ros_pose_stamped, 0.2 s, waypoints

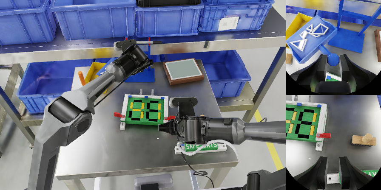R 226 -129 98, 59 -4 -80, -6 -100 1, 21. L 478 32 134, 63 10 -77, 17 -99 1, 24. Camera -196 19 736, 67 -4 -75, -7 -100 -2
right_pose: {position: {x: 0.2257, y: -0.1294, z: 0.0978}, orientation: {x: 0.949, y: -0.026, z: 0.313, w: 0.013}}
right_gripper: {position: 0.0205}
left_pose: {position: {x: 0.4780, y: 0.0318, z: 0.1339}, orientation: {x: -0.937, y: -0.082, z: -0.339, w: 0.024}}
left_gripper: {position: 0.0239}

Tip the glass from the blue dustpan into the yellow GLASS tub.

right_pose: {position: {x: 0.2257, y: -0.1296, z: 0.0980}, orientation: {x: 0.949, y: -0.025, z: 0.313, w: 0.013}}
right_gripper: {position: 0.0198}
left_pose: {position: {x: 0.4866, y: 0.0386, z: 0.1681}, orientation: {x: -0.921, y: -0.078, z: -0.382, w: 0.019}}
left_gripper: {position: 0.0000}
